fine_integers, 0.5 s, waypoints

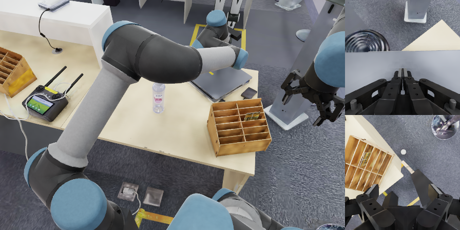R 330 -256 305, 1 -2 -100, -67 -75 0, 85. L 847 -66 62, 31 -28 -91, -66 -75 0, 1. Camera -120 -5 753, 62 14 -77, 22 -98 0
32989,-25628,30488,29266,-11142,269,8497,84655,-6637,6176,27408,-10256,5977,134

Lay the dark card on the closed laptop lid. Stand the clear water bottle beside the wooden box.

33172,-25489,30286,29245,-11196,261,8497,74841,6123,13099,24963,-11534,7483,2571
